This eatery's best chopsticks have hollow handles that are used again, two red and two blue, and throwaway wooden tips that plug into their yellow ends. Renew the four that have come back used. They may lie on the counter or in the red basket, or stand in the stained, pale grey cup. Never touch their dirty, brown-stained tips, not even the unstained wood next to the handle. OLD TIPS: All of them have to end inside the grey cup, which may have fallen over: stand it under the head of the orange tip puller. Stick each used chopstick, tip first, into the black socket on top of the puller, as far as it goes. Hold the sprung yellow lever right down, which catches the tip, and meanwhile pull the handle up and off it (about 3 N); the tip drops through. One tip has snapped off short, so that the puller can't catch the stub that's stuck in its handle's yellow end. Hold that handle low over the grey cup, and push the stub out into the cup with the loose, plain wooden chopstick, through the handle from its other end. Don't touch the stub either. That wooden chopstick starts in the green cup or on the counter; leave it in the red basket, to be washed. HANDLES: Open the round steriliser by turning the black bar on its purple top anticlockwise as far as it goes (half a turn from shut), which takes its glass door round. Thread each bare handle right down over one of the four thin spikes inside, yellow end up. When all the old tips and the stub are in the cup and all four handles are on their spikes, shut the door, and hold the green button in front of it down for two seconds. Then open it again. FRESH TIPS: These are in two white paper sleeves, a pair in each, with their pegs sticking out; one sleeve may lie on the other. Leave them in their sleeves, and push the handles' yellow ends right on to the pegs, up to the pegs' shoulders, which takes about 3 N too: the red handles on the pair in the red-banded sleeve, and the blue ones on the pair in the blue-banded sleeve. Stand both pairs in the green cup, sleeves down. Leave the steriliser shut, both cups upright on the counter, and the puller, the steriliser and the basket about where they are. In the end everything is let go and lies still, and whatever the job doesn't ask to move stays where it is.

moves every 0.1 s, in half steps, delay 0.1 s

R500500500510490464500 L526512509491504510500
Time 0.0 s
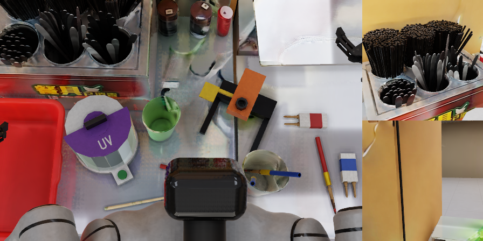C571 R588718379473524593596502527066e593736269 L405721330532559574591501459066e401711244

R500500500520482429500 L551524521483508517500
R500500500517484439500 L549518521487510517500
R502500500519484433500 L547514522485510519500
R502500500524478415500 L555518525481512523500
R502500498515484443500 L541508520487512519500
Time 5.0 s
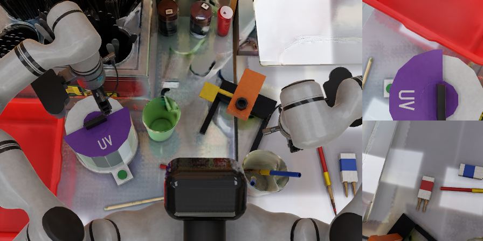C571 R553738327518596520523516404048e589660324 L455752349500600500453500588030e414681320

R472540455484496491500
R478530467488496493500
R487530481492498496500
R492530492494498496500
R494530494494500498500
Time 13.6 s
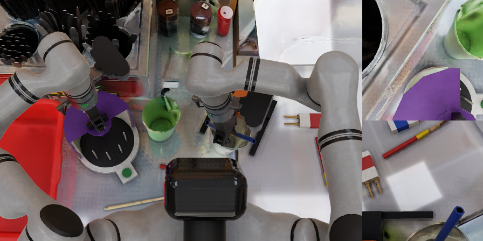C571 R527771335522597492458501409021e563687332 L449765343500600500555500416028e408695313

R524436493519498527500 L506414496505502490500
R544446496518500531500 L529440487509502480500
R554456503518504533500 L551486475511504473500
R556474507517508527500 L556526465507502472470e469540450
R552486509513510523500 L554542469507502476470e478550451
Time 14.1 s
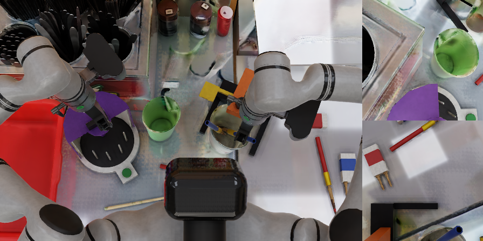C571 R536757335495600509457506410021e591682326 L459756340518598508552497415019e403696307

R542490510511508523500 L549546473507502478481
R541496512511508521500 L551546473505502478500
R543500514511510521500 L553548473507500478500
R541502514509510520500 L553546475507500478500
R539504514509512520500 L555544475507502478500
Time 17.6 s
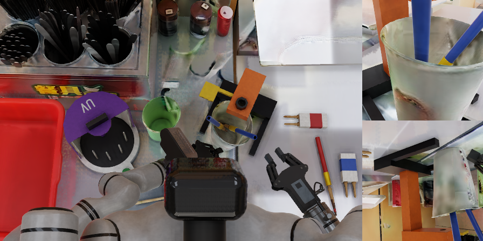C571 R549761324449509586414493450021e568720219 L524803336571558541550501413000e429739267

R491492514506502504500e518502503 L504496506
R497496512506502504500 L504496506
R500498508 L504498504e493498512
R500494506 L502500500e493498510
R500494506
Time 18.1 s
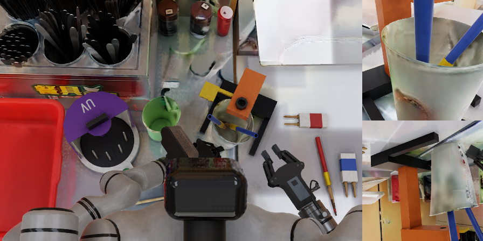C571 R547761326450506586414492450021e569721220 L525802337571558541550500414000e429739268

R500494504
R502494504
R502494504
R502494504
R500494504
R500494504
R500496504
R500496504
R500496502
R500496502
R502496502
R500496502
R500496502
R500496502
R500496502
R500498502
R500498502
hold
R500496502
R500496502
R500496502
R500496502
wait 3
R489514515
R476530529
R481522521
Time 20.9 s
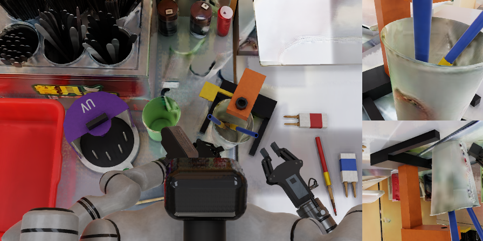C571 R545763329450505586413492450021e569722222 L525802337571558541550500414000e428739268

R483512521e513510513
R483516525502500498500e517512513
R483516525
R491510516
R491502514
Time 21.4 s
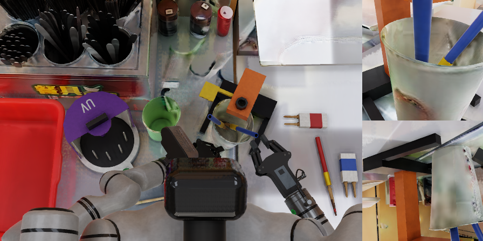C571 R541766334450504587413493450021e570726225 L525802337571558541550500414000e428739268

R491504516e518502505
R489502515e524502505
R493502512
R495502512
R493500514
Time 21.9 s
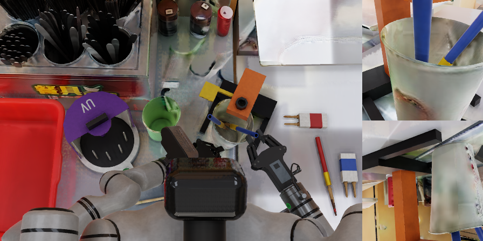C571 R539766337450504587413493450021e573727227 L525802337571558541550500414000e428739268

R491500514
R494500508e514502505
R498500504e516500503
R502502500500500500478
R500502500500500498478
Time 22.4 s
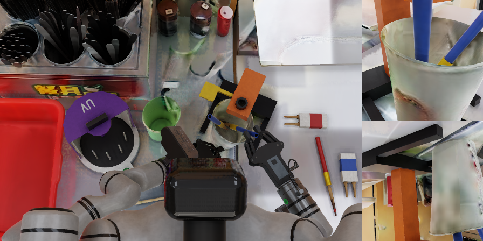C571 R538766339450504587413493450011e574727227 L525802337571558541550500414000e428739268

R500502500500500500489
R500500500500500500489
R500500500500500500489
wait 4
R507482490 L485484481
R513462483 L468470460500504502500
R517458477 L457472450498504504500
R522450471 L449452471497506510500
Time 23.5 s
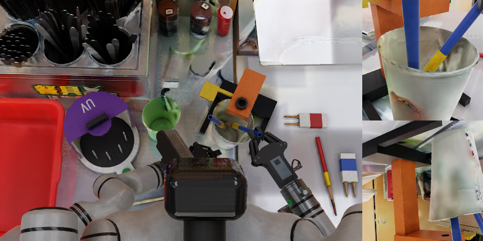C571 R540760337450503586414493450011e575723223 L521797331571558540548500412000e423737266

R524440467 L448426491497510512500
R526436463 L453412524499512512500
R528438463 L460418536497514512500
R526436465 L469414552499516512500
R524434465 L473416557497518512500
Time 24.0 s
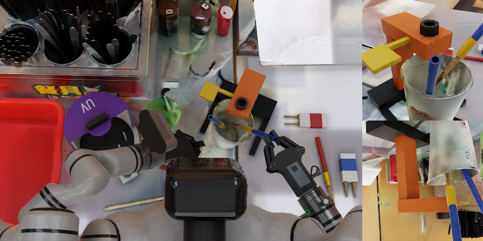C571 R545743329450503587413493450011e579709215 L510776337569566531540501408000e414729276

R526432465494494498490 L483414561497518512500
R526430465490488495490e521424477 L491416564497518512500e500436626
R513450483486482493490e544444494 L507426556497518510500e518444609
R500472500486478493490 L520436545498514508500
R497480510486478491490 L524442539500514506500
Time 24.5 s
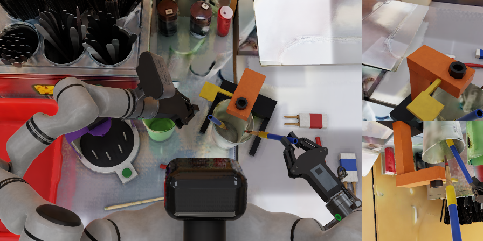C571 R550729324443510581418491444011e585696211 L508759350567572520528501404000e413717303

R491482524488474491490 L534456544498514506500
R482488533491470489490 L546470548498516508500
R484492531495476490490 L544478536498514506500
R479476525497474488490 L529516516498510504500
R475462523497470486490 L512556503498506504500
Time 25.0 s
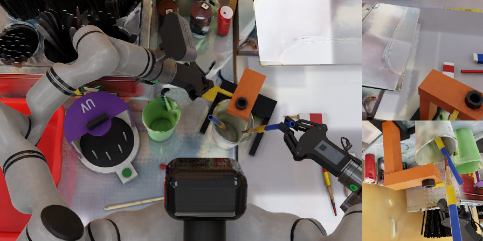C571 R547724331428522565432490428011e610689226 L516752361564576510515501401000e424707319

R479470515499476488490 L506550498
R477466513499478488490 L504518500
R473450519499474484490e546452582 L504502502
R477458517501478486490e534462570
R477460519503476484490
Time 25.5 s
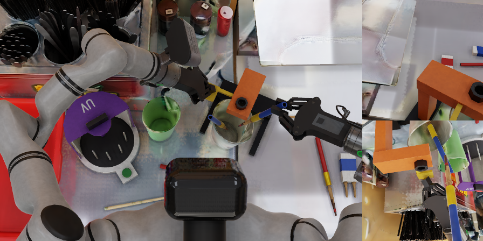C571 R542714335419531550446494416011e623679243 L517758360563577509514500401000e426709319

R473452527499474482490
R477456525501478484490
R475460527501478482490
R474458537497474480490
R478460535501478484490e493464592
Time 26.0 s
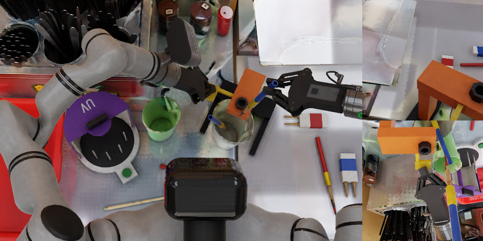C571 R537705342416543533462498408011e627667264 L517758361563577509515500401000e426709319

R476472535501476484490e487486597
R476486537499474484490
R476478537503478486490
R481500513502484492490
R490518503500490496490
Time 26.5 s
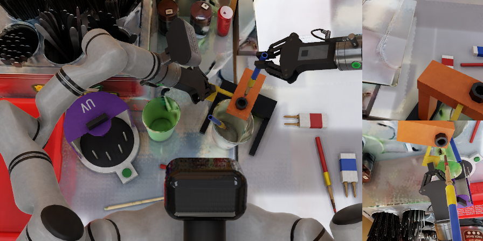C571 R532701351418554518479500402011e623662288 L517758361563577509515500401000e426709319

R496526502498494498490
R496520504500494498490
R498516502
R498512502500496498490
R498512502
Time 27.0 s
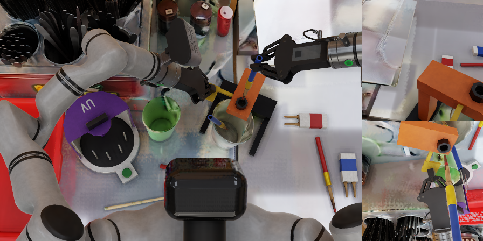C571 R531706352418556513484500401011e622665293 L517758361563577509515500401000e426709319

R498510502
R500510502500498498490
R500510502
R498506500e499514510
Re500512508
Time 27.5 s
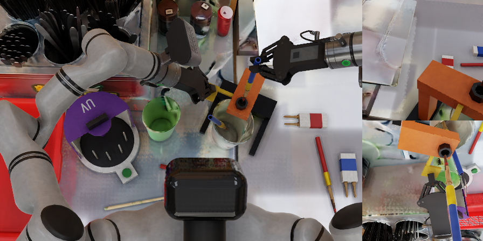C571 R531708352419557512485500401011e622667294 L517758361563577509515500401000e426709319

hold
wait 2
R500502500
R498504500
R498528500
R498552500
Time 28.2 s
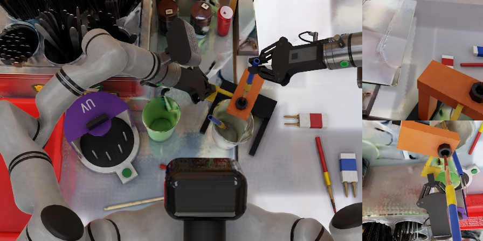C571 R531710352419557512486501401011e622669295 L517758361563577509515500401000e426709319

R500562500
R500550500
R500540500
R500524500
R500518502
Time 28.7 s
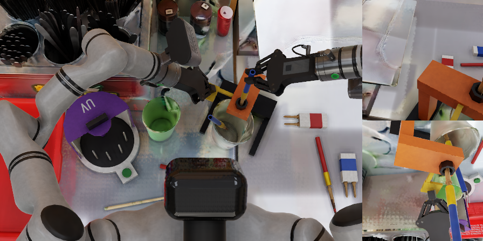C571 R531721352419557512486500401011e623675295 L517758361563577509515500401000e426709319

R500520502
R500522500
R500518500
R500516500e500520502
R502516502e500522502
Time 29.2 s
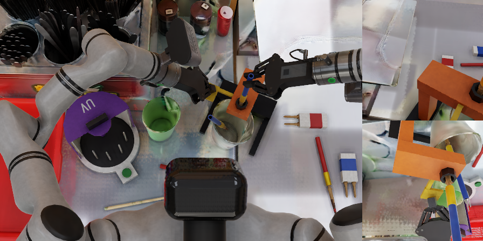C571 R531726352419557512485500401011e623677295 L517758361563577509515500401000e426709319

R500514500
R500512500
R500506500
hold
hold
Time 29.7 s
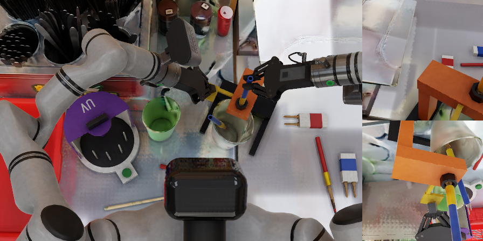C571 R531728352419557512485500401011e623681295 L517758361563577509515500401000e426709319

hold
R502502502
R502504504
R502508502
R500510500
R500512500
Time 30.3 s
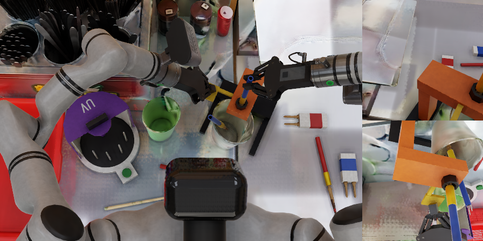C571 R531729352419557512485500401011e623681295 L517758361563577509515500401000e426709319

R500512500
R500512502
R500512502
R502510502
R502510502
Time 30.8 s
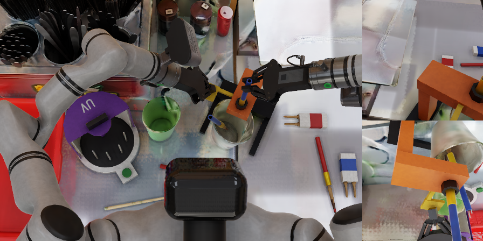C571 R531732352419557512486500401011e623683295 L517758361563577509515500401000e426709319

R500508502
R500508502
R502508500
R502510500
R504514500
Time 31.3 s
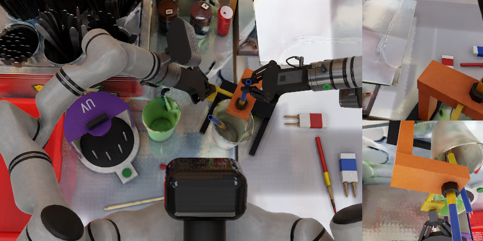C571 R530733352418557512486500401011e623684295 L517758361563577509515500401000e426709319

R500500500
R500500500500500500490
hold
hold
hold
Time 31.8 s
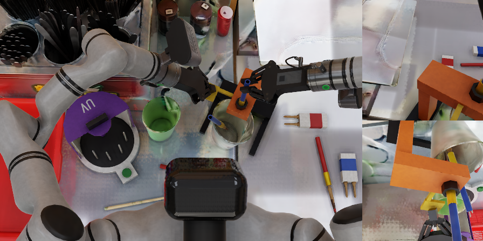C571 R530733352418556512486500401011e623684295 L517758361563577509515500401000e426709319

hold
L498514500
L496526502
L496530500
L498518500
L498514498
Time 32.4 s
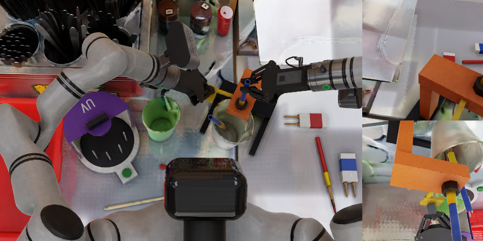C571 R530733352418556512486500401011e623684295 L517762361564577509515500401000e426711318

L496516498
L496518498
L496516498
L496516498
L496516498
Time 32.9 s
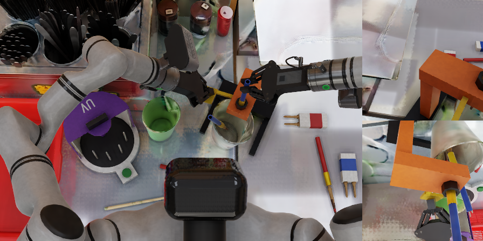C571 R530733352418556512486500401011e623684295 L517765361564576510515500401000e426712317

L496516498
L496512498
L496508498
L496508498
L496508498
L496508498
L496508498
L496508498
L496508498
L496508498
R500484500498500498490 L496508496
R500466500498502496490 L496508496
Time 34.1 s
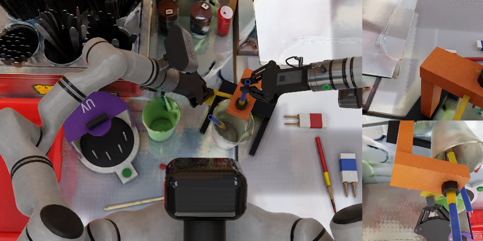C571 R530733352419557512485499401011e623683295 L517766362564576510515500401000e426713317

R498448500 L496508496
R496442500 L496508496
R494440500 L494508496
R496444500 L494508496
R486428493 L500470494
